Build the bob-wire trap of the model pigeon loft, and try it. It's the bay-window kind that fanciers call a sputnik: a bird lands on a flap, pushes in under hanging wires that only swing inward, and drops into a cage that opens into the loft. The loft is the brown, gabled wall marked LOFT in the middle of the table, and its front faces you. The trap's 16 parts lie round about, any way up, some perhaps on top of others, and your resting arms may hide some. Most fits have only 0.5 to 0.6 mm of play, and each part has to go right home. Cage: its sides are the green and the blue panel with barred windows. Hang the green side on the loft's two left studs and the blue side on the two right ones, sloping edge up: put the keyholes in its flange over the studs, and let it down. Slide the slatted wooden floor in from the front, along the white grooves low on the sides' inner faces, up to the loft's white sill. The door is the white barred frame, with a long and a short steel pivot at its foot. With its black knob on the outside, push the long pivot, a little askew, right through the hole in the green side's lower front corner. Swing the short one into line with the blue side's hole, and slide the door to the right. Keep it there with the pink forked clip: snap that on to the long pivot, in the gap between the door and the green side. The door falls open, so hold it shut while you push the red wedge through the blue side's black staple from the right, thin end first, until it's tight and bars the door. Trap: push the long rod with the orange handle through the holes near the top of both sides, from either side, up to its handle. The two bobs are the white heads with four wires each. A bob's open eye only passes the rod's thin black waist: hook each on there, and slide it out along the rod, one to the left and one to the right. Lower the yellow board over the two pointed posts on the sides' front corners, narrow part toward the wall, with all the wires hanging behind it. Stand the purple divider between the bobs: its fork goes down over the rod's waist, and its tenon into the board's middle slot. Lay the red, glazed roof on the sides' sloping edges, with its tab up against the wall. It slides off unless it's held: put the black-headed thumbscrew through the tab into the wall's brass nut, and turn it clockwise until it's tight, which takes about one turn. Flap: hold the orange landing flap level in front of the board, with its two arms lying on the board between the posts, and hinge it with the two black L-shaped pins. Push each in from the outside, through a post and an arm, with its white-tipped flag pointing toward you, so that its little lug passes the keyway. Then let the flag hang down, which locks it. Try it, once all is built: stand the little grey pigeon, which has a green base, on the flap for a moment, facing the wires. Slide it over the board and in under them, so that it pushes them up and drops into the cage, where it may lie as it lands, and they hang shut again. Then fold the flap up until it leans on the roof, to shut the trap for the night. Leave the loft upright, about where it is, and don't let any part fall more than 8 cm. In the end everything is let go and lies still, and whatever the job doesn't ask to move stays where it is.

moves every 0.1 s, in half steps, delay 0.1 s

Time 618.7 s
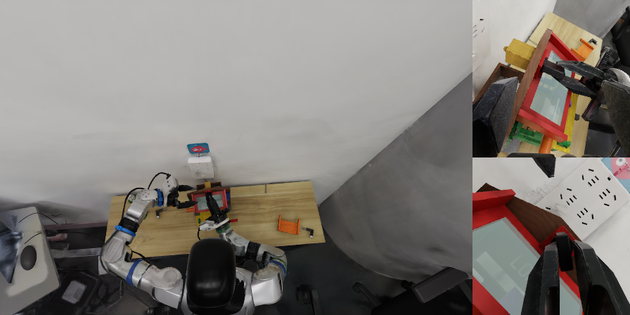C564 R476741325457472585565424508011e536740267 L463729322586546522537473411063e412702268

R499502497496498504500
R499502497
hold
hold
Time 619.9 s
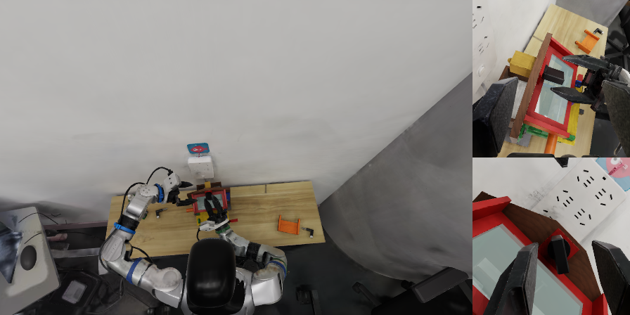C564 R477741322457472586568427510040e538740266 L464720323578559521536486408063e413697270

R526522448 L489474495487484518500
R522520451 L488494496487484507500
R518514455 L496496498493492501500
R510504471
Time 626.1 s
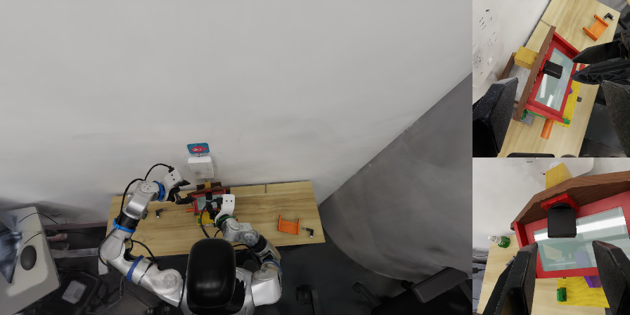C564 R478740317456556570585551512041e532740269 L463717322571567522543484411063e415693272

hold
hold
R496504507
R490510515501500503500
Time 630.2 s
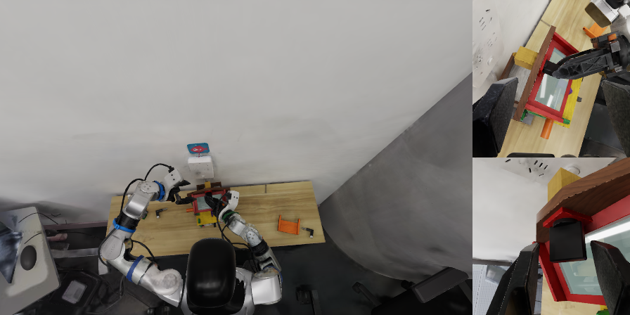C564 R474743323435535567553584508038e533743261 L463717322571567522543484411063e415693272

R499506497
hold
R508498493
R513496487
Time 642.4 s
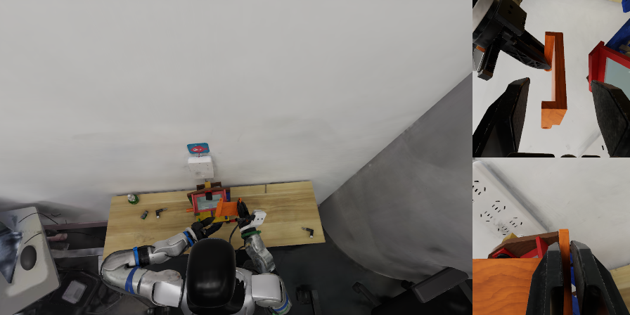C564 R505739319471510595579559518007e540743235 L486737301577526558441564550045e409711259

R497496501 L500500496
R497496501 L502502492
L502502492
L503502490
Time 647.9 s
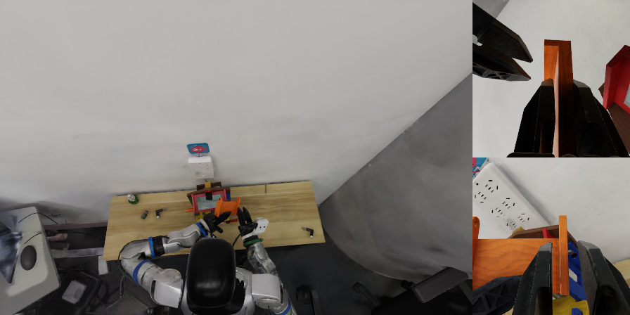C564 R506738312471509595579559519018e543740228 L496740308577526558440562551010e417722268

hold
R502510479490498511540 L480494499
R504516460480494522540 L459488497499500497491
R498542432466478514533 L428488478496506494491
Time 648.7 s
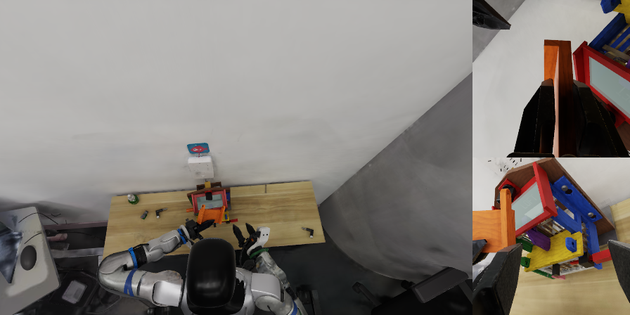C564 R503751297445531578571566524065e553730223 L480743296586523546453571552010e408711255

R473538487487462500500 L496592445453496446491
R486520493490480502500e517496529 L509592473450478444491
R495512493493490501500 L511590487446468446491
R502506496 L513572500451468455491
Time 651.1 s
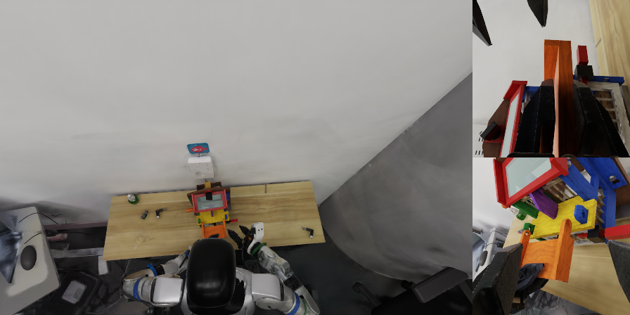C564 R500755295433536565567568531065e557729229 L485765290578499563500600500010e419734247

L497508510
L497508510
L496506512
L496506513
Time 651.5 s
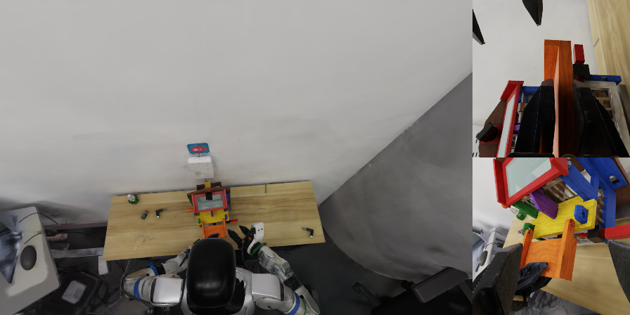C564 R500755295433536565567568531065e557729229 L485766291578500562500600501010e419735247

L495506515
L496504513
L496502513
L496502513
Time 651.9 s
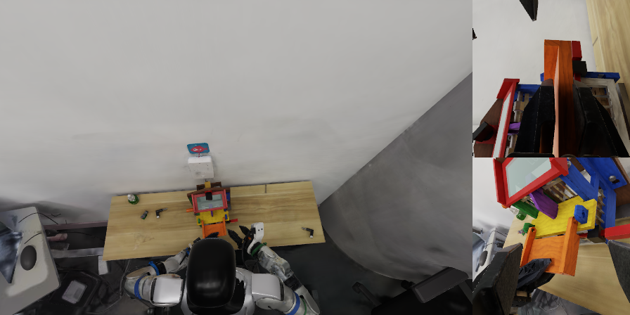C564 R500755295433536565567568531065e557729229 L484768293578500562500600501010e420735248

L497500510
L496500507
L497500505
L497500505
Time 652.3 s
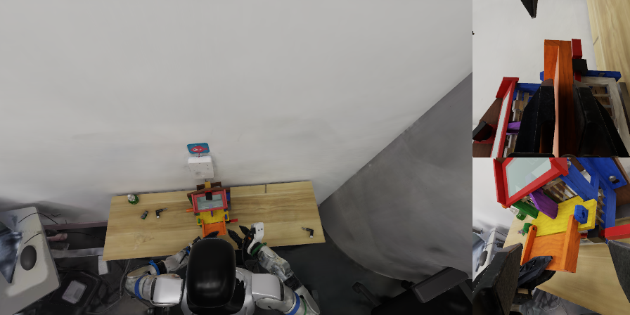C564 R500755295433536565567568531065e557729229 L484768293578499562500600501010e420735249

L497500505
L497500505
L498500504
hold
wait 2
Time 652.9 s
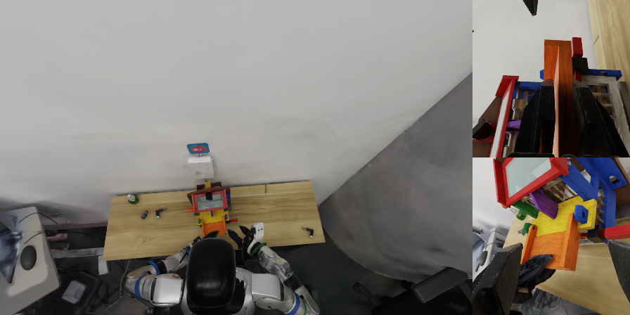C564 R500755295433536565567568531065e557729229 L484768294578499563501600500010e420735249

L498500504500498500491
L498500504
hold
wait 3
R521512502502504492485
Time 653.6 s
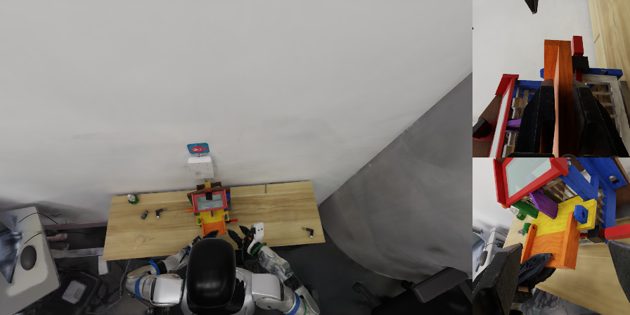C564 R500756295433536565567568531062e558728229 L484767294578499563501600500010e420735249

R546526503503508486485
R589546506505512471491
R618558510509516460500
R643564509508518453500
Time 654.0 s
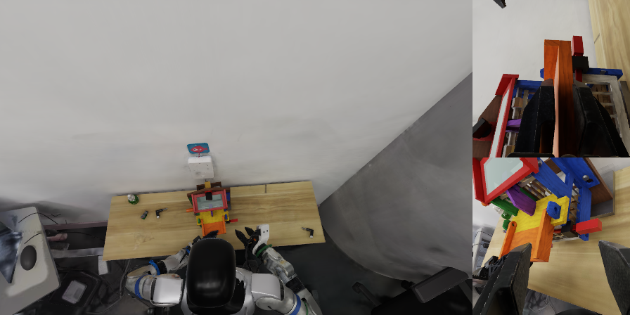C564 R512763295443544569577558527050e559725226 L484767294578499563501600500010e420735249

R650560508507518454500
R655556503502518456500
R659554499497520456500
R661552491494526459500
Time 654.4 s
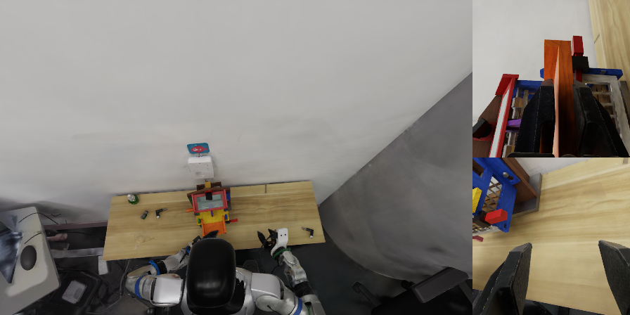C564 R541774295466557575593535515050e561721224 L484767294578499563501600500010e420735249

R665550486491530460500
R667548478487536462500
R668546472485538463500
R658538469486540466500
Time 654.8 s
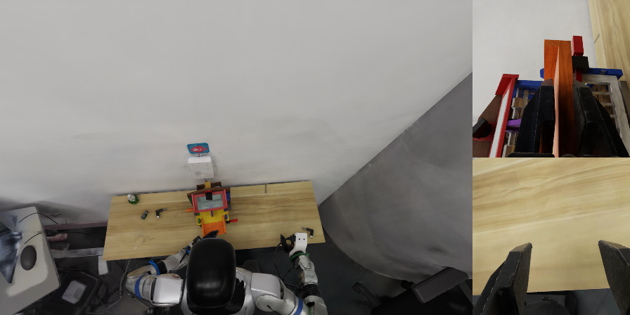C564 R568783290494567574599516494050e561720224 L484767294578499563501600500010e420735249

R648534468487540467500
R616524473488532474500
R592518477489526477500
R555508485494516486500
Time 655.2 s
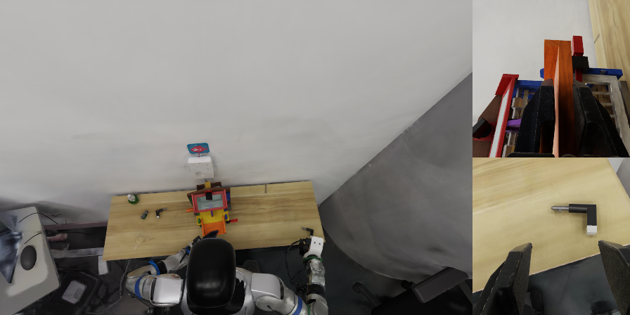C564 R583787287513571569597503478050e561722226 L484767294578499563501600500010e420735249

R532502489496508491500
R518498495498504495500
R513498495
R513498495
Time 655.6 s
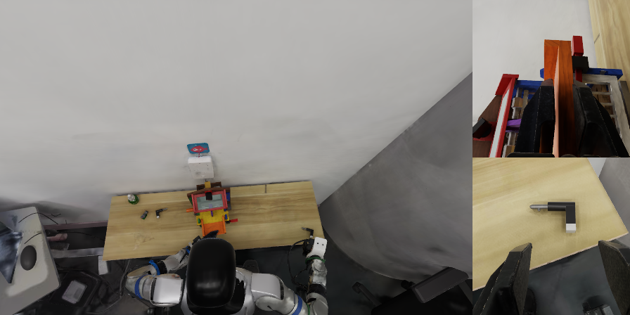C564 R586787286517571568597501475050e561722226 L484767294578499563501600500010e420735249

R513498497
R511500496
R508500497
R504500500
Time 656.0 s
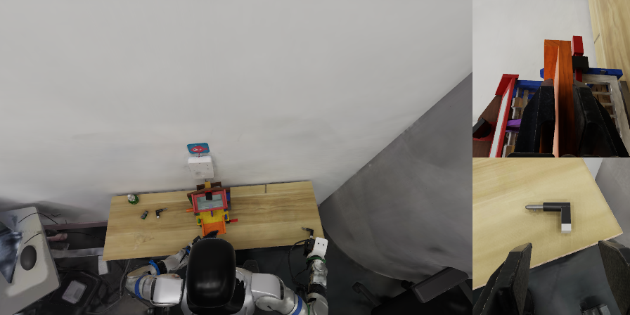C564 R587787286519571568597499474050e561722226 L484767294578499563501600500010e420735249

hold
hold
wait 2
R505512513500500500479
R509524522500502500479
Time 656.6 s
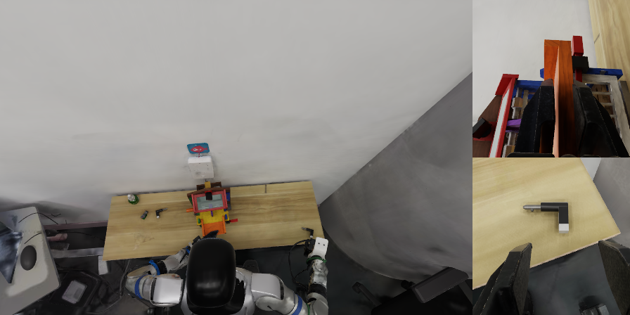C564 R588788288520570568596499473036e561724228 L484767294578499563501600500010e420735249

R506524519500502500489
R504528506
R503526508
R503522513499500502500
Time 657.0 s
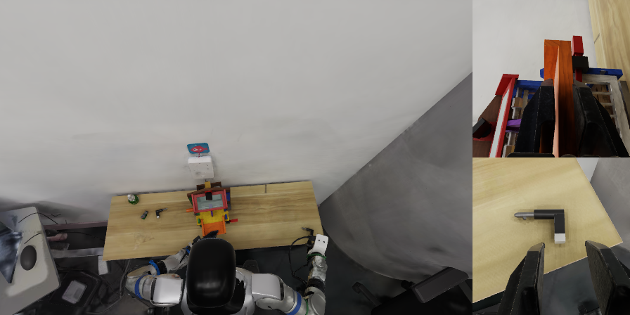C564 R590792291521571568596499472030e560727232 L484768294578499563501600500010e420735249

R503520508
R500516504
R499514506
R498514508
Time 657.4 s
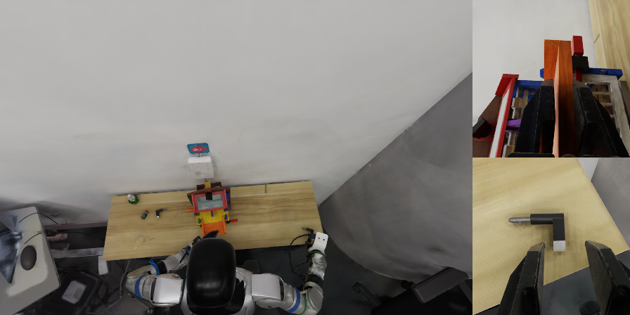C564 R591794292521571567596499471030e560729236 L484768294578499563501600500010e420735249

R498516508
R499514506
R496510503
R496506500
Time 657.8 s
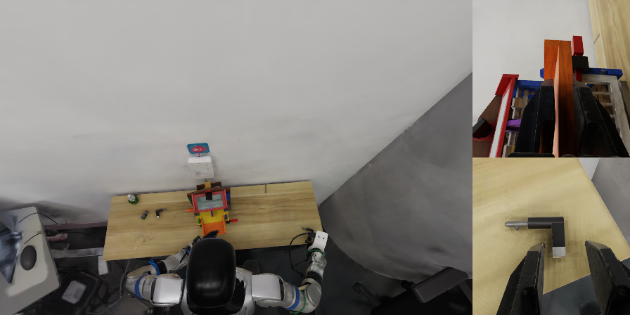C564 R591796293521571567596499471030e559730238 L484768294578499563501600500010e420735249

R493504501
R492504503
R492502503
R494502504
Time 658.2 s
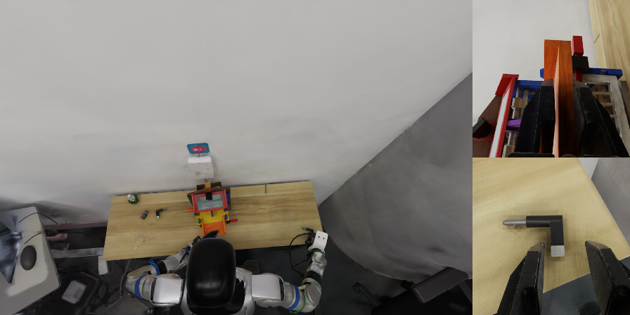C564 R591796293521571567596499471030e559730238 L484768294578499563501600500010e420735249

R495502502
R496500503
hold
hold
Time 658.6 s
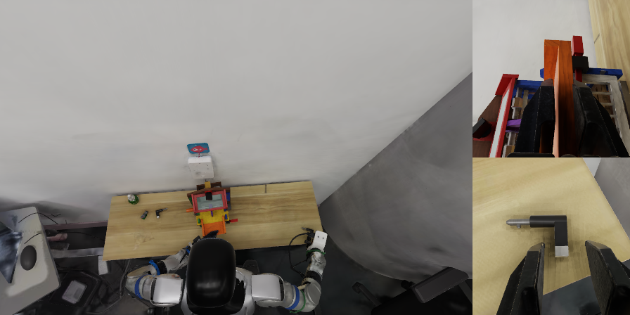C564 R590796293520571567596499472030e559731238 L484768294578499563501600500010e420735249

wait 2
R501504503
R500508504500502500500
R503512508
R505512507
R506512505
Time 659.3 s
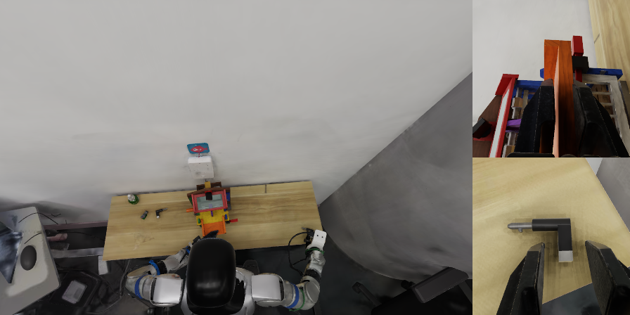C564 R590797295521571567596500471030e558732241 L484768294578499563501600500010e420735249

R505512503
R504514506
R504514504
R504510500
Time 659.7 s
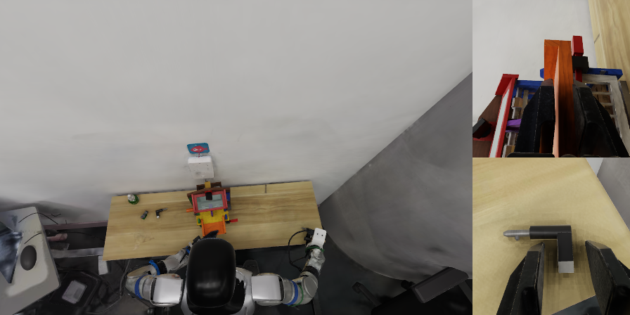C564 R591799297521571568596500471030e557733244 L484768294578499563501600500010e420735249

R503504495
R498504495
R497504496
R499504497
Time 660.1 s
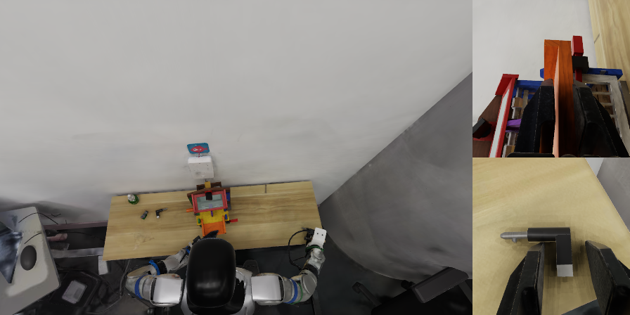C564 R591799297521571568596499471030e557733246 L484768294578499563501600500010e420735249

R499504497
R499504497
R499502497
R499502497
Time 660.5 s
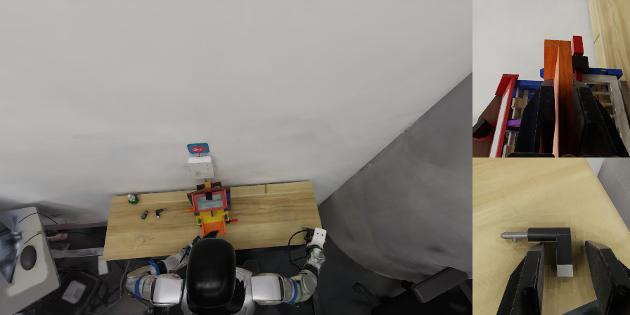C564 R591799297520571568596499472030e557733246 L484768294578499563501600500010e420735249

R496504498
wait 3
R498502499500500500471
R498502499499500502471
R503502495498502499484
R504502496498502499490
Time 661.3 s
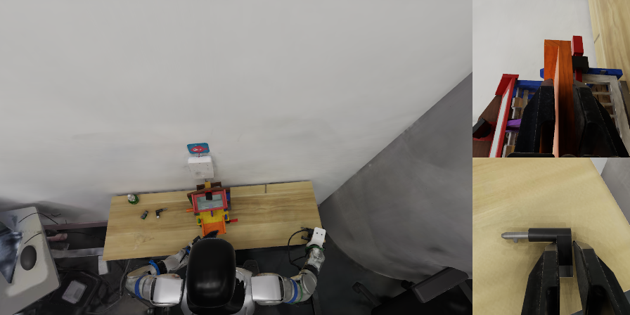C564 R591799298519571568596500473011e557733246 L484768294578499563501600500010e420735249

R504502496500502500490
R503502495500502500490
hold
hold
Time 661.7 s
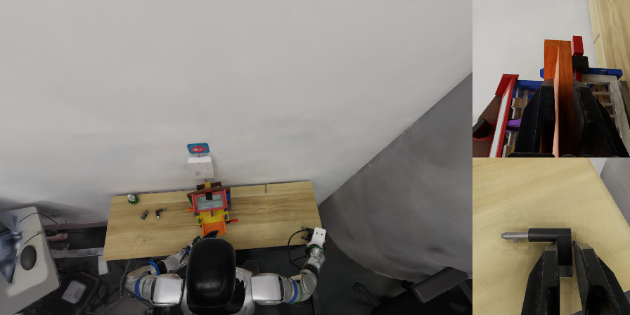C564 R591799298520570568596500473011e557733246 L484768294578499563501600500010e420735249

hold
hold
R501478498
R501454498
R479448519502504510490
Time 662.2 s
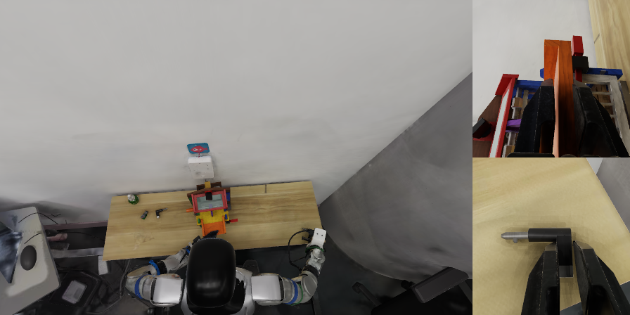C564 R591798293522574563596497471011e558732242 L484768294578499563501600500010e420735249

R465440556513508513490
R422452575513514527490
R395458577510518534490
R362458575506508537490
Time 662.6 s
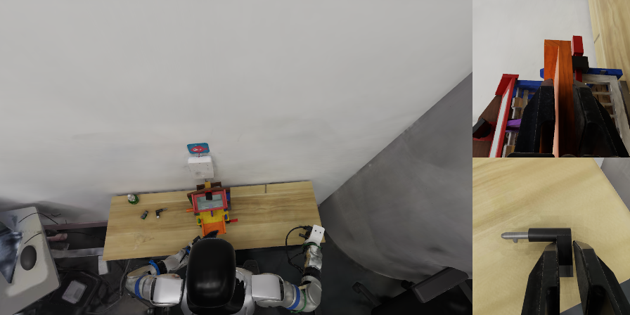C564 R581793300518575563592509463011e559730238 L484768294578499563501600500010e420735249

R346458567503498535490
R343450556501486525490
R336446546499480520490
R337442531500470509490
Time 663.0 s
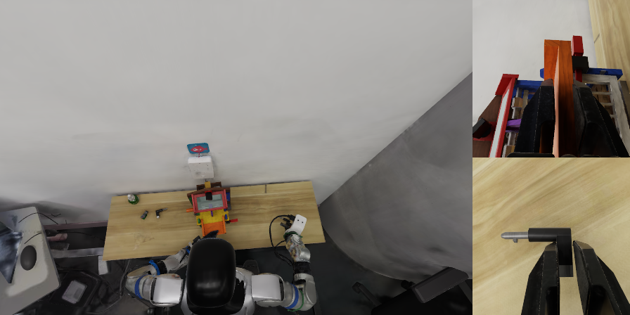C564 R556788308505580560591521464011e557733240 L484768294578499563501600500010e420735249

R335436523503462504490
R335428512509454491490
R338424507513450482490
R354422501522452473490
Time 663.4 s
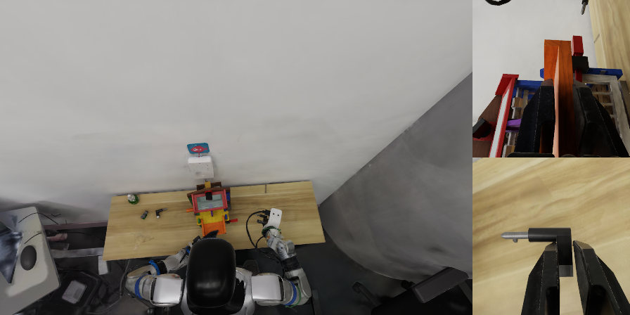C564 R529779309494580560598516487011e553736245 L484768294578499563501600500010e420735249

R364424495528452471490
R397434496528462476490
R421446497525468481490
R457464501516482490490
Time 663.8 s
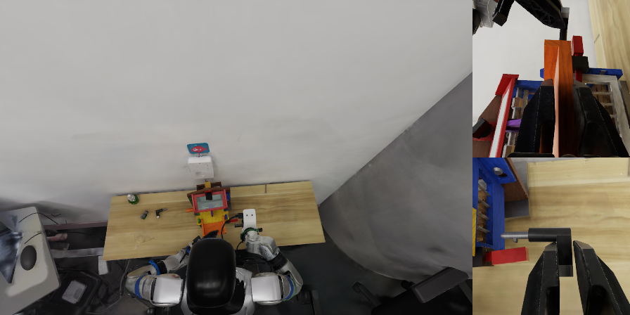C564 R511770308491574567599501512011e549739250 L484768294578499563501600500010e420735249

R476474504511492496490
R486482506507496504490
R485482508506496505490
R487482509506496505490
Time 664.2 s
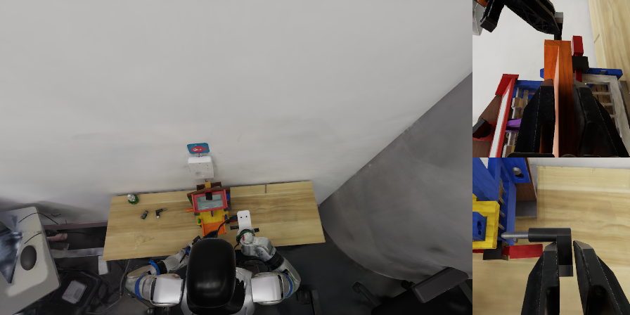C564 R510769308492573568599497515011e548740252 L484768294578499563501600500010e420735249

R487482509506498505490
R490486506504498504490
R494492504
R496496503
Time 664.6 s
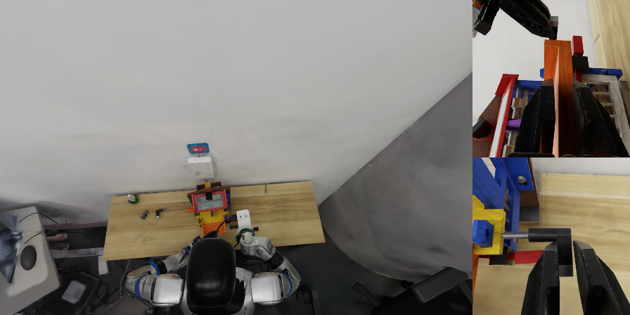C564 R509767309491571570599498515011e548740252 L484768294578499563501600500010e420735249

hold
hold
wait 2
R494500499
R487500498498500499490
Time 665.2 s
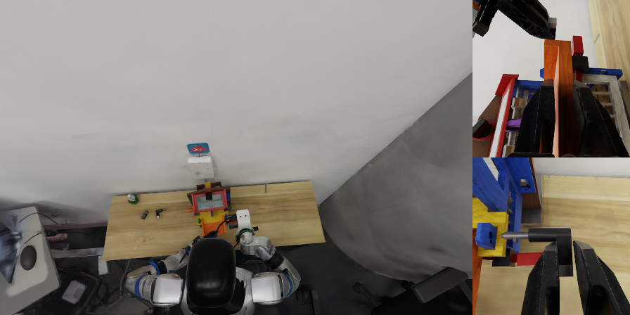C564 R508766309490570570599499516011e547740253 L484768294578499563501600500010e420735249

R489500499
R495502497
R498504495
R497504496
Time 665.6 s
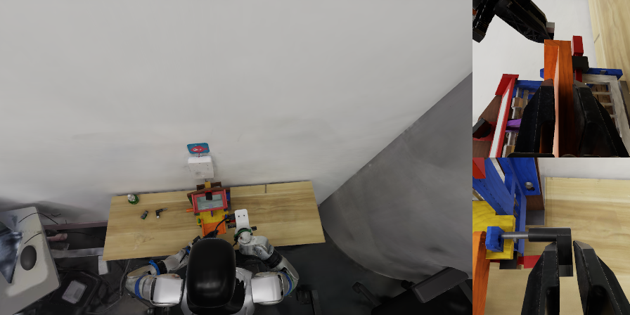C564 R507766309490570570599498516011e547740253 L484768294578499563501600500010e420735249

R499504497
R499504497
hold
R497502496
R496502496
R491502496
R491502496
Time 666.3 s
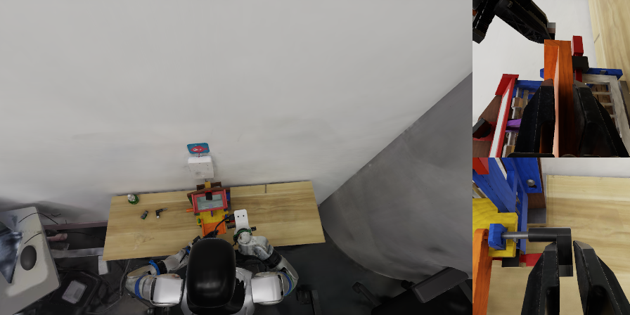C564 R506766308490571570599499516011e546741253 L484768294578499563501600500010e420735249

R490502497
R489500499
R490502497
R496502498
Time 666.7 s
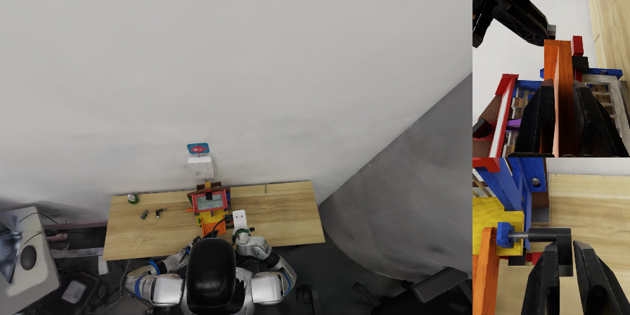C564 R504766308490571569599499515011e545741254 L484768294578499563501600500010e420735249

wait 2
R496500498
R494500499
R491500500
R491502500
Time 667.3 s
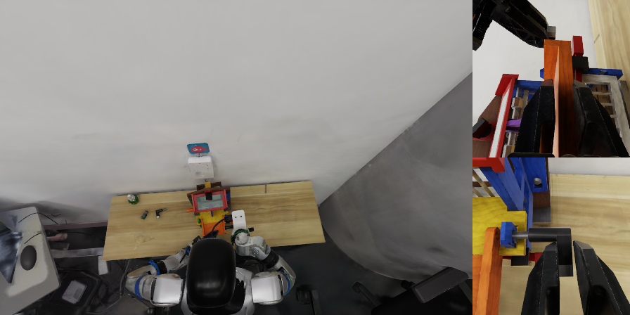C564 R504766308490571570599498516011e544742254 L484768294578499563501600500010e420735249

R491500500
R494500499
hold
hold
